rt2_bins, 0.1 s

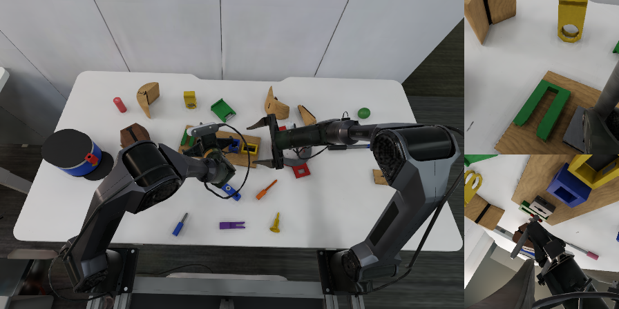R 340 -79 119, 12 84 -54, -87 -18 -46, 99. L 396 88 71, 80 32 -52, 35 -94 -4, 12. Camera -12 3 765, 44 -2 -90, 0 -100 2

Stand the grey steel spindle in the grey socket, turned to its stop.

0 128 128 128 128 128 128 0 128 128 127 128 127 127 255
